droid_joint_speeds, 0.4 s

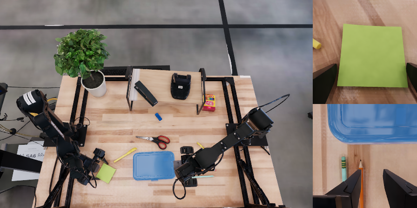R joints 33 107 71 -44 7 30, -179 -130 68, 1 22 -98, 100 2 1, 23. L joints -59 76 14 5 -21 -29, -184 285 11, -26 -55 -79, -90 43 0, 79. Camera -291 14 1051, 42 -1 -91, -1 -100 1

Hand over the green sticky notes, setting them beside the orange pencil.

[-0.05, -0.04, 0.01, 0.14, 0.09, -0.07, 0.05, 0.00, 0.00, 0.00, 0.00, 0.00, 0.00, 0.28]
